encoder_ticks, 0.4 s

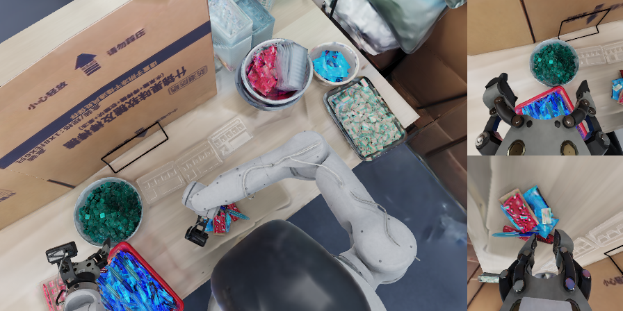R joints -13 -77 -11 -84 -35 -40 69, 349 0 66, 0 1 -100, 87 49 0, 33. L joints 84 -84 -117 -117 62 -35 -71, 450 349 228, 77 -21 -61, -27 -96 -2, 121. Camera 191 10 1306, 20 -15 -97, -59 -80 0
1902,1176,1918,1091,1651,1597,2836,33,3003,1092,721,713,2749,1653,1245,121

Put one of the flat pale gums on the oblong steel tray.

1905,1146,1888,1121,1629,1581,2798,32,3003,1092,721,713,2749,1653,1245,121
